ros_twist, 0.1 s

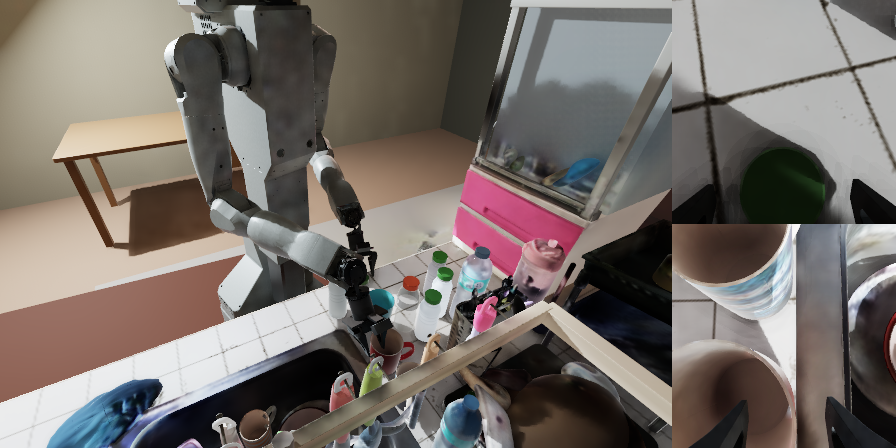R 667 -183 94, 53 -8 -84, -28 -96 -8, 42. L 411 51 18, 62 -37 -69, -51 -86 0, 74. Base. Camera 969 -602 822, -60 57 -56, 69 73 0

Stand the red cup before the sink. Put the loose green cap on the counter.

right_twist: {linear: {x: 0.007, y: -0.017, z: -0.014}, angular: {x: 0.00, y: 0.00, z: 0.00}}
right_gripper: {position: 0.042}
left_twist: {linear: {x: 0.012, y: -0.002, z: -0.009}, angular: {x: 0.00, y: 0.00, z: 0.00}}
left_gripper: {position: 0.075}
cmd_vel: {linear: {x: 0.000, y: 0.000}, angular: {z: 0.00}}
